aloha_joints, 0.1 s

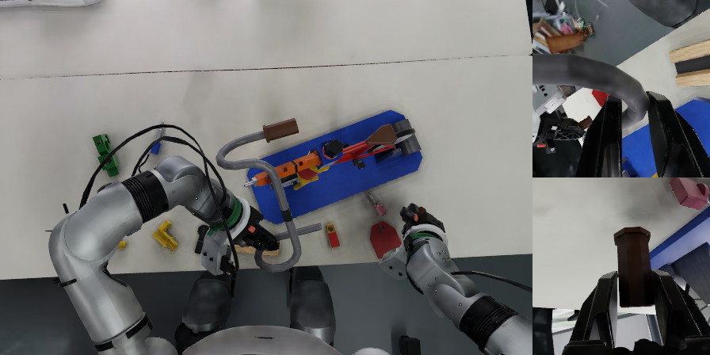R joints -80 -105 112 -39 -48 15 37, 240 -266 63, 54 -18 -82, 49 86 14, 21. L joints -108 48 -111 0 32 -54 10, 177 -4 105, -38 -58 -72, 37 62 -70, 14. Camera 176 -7 862, 15 2 -99, 3 -100 -1
[-1.891, 0.836, -1.938, 0.001, 0.564, -0.941, 0.178, 0.17, -1.392, -1.833, 1.950, -0.679, -0.843, 0.268, 0.644, 0.26]

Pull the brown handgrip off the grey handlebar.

[-1.891, 0.836, -1.938, 0.001, 0.564, -0.941, 0.178, 0.00, -1.312, -1.797, 2.014, -0.692, -1.058, 0.435, 0.711, 0.00]
